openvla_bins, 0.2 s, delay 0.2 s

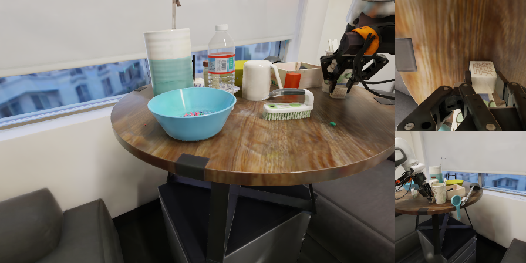R 388 -119 528, 16 67 72, -95 -9 30, 30. Camera 193, -6 -88 -47

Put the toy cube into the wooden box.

128 128 128 128 128 128 0
